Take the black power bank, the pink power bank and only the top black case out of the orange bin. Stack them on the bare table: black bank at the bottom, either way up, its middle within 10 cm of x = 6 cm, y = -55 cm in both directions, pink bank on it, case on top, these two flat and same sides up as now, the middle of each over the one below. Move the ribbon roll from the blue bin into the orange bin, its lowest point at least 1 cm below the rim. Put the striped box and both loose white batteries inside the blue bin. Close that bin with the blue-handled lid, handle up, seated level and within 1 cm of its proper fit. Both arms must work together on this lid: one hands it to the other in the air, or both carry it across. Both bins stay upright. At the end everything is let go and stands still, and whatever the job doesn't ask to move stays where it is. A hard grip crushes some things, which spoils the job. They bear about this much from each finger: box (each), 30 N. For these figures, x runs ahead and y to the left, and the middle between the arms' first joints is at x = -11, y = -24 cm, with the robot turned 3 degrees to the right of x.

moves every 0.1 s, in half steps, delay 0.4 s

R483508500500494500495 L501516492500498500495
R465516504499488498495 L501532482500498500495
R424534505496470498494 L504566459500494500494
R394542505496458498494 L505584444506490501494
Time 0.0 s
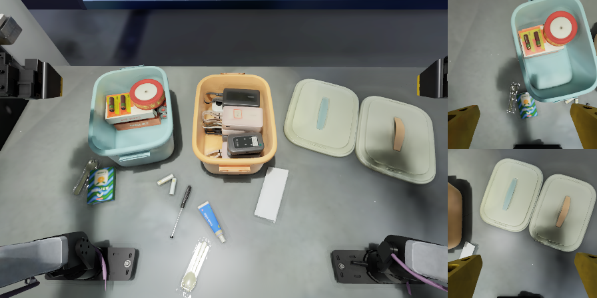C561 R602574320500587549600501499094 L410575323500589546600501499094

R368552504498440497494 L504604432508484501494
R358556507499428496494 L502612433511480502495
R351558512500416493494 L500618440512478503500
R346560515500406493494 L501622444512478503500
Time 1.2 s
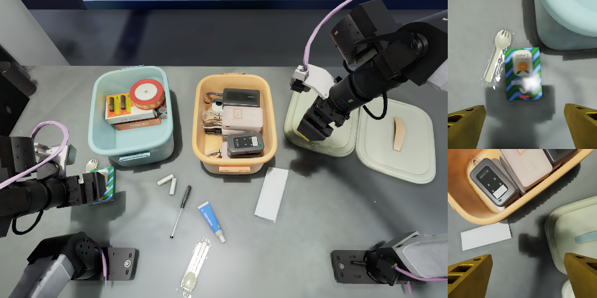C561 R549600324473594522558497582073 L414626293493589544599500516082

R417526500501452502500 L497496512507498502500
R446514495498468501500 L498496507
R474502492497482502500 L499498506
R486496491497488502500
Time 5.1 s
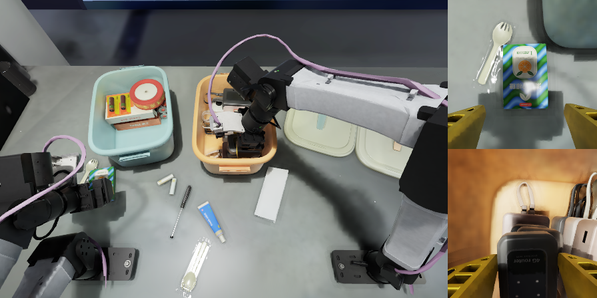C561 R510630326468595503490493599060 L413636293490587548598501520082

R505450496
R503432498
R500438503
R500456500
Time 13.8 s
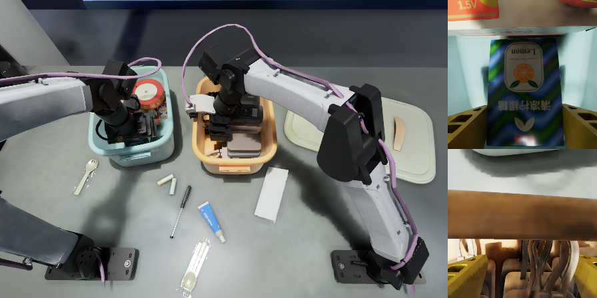C561 R492636346465593508493489599082 L436636335497598521598499520069

R499470458 L494542485492498503500
R498470464 L495532486495498504500
R496468475 L494526485495498504500
R496468485 L494524485494498505500
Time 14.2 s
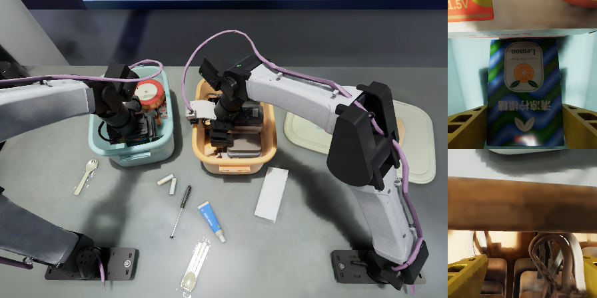C561 R493637341466594507493490599082 L437639336497598521598499520069

R500450493 L494522485492498503500
R501432494 L492522483492498503500
R516404505502502499500 L494520485492498503500
R532380519502502496500 L495516486495498504500
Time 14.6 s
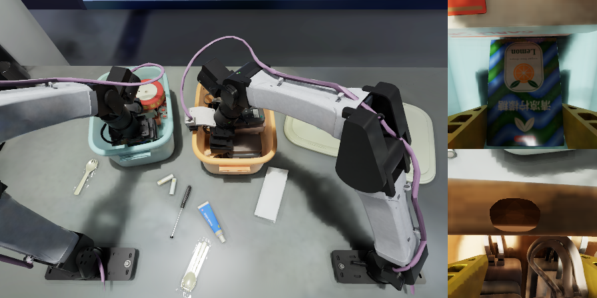C561 R493637336466594507493490599082 L437641336497598521598499520069

R555386534500500490500 L495508494
R580418540496500481500 L495506494
R584468529489500476500 L496504495
R577506509485498474500 L498502497
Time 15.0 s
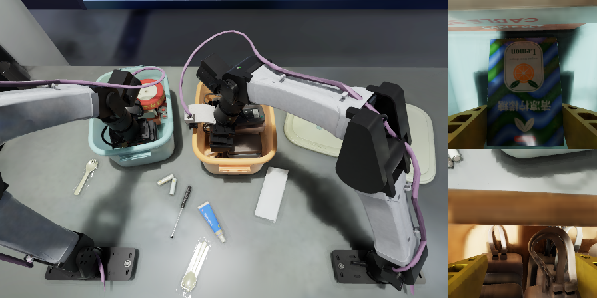C561 R493631337467594507493490599082 L436643335496598520598500520069

R552520486483496478500 L499502496
R531512482488494487500
R514502485494496492500
R509502488496496495500
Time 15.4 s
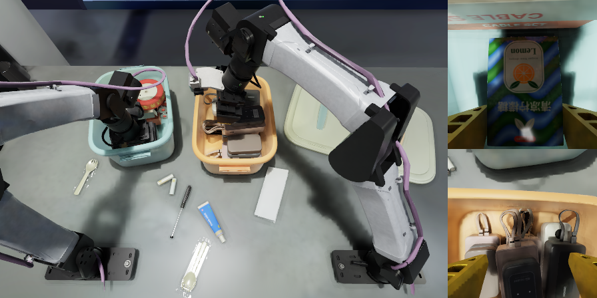C561 R500614347468594513496485599082 L436643334496598519598501520069

R504500492
R504498495
R502498496
hold
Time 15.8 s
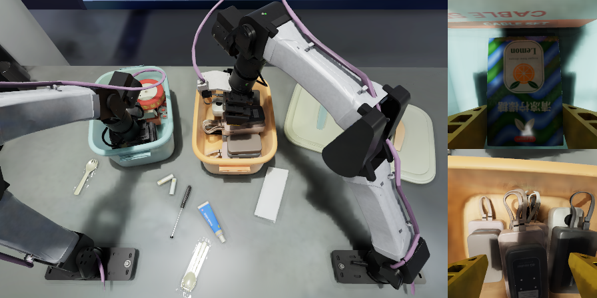C561 R504616345474596507494491599082 L436644334495598519598501521069

hold
hold
hold
hold
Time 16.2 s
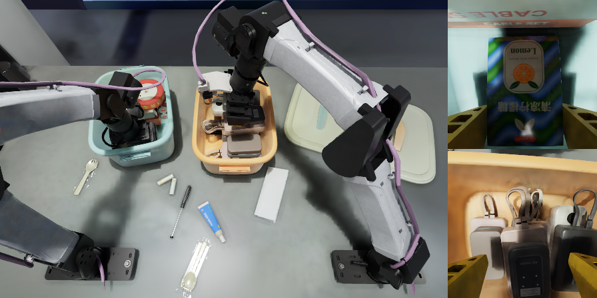C561 R505616345475597506493492599082 L436644334495598519598501521069

hold
hold
hold
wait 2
R500518500500498500500 L501498502500502500514
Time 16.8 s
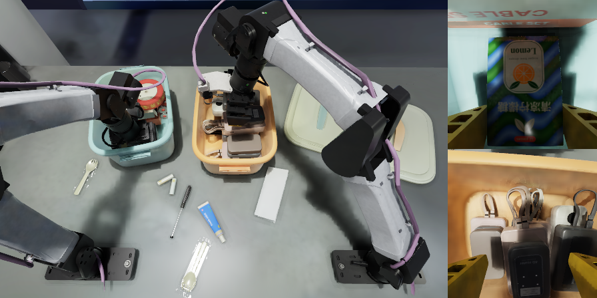C561 R505616345475597506493492599082 L436644334495598519598501521069

R500538500500496500500 L501498502500502500512
R500556500500494500500 L501498502500502500507
R496540505506492505500
R490506513512494513500
R500500500500500500500 L500500500
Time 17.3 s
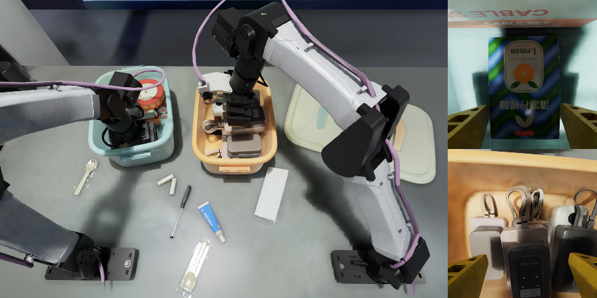C561 R505619344476597505492493599082 L436644334495598519598501521077

R500500500500500500500
R500488497
R504492495
R507494492
